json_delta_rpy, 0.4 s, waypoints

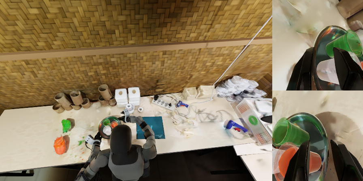R 337 72 94, 38 75 -54, 45 -66 -60, 27. L 203 262 99, 86 17 -49, 47 -65 59, 26. Camera -115 -58 1088, 61 -4 -79, -7 -100 -1

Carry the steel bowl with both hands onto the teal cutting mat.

{"right": {"position": {"x": 0.9, "y": 24.9, "z": -46.5}, "rotation": {"roll": 0.0, "pitch": 0.3, "yaw": -0.1}, "grip": 0.32}, "left": {"position": {"x": 22.3, "y": -6.8, "z": -47.1}, "rotation": {"roll": 0.2, "pitch": 0.2, "yaw": -0.2}, "grip": 0.31}}
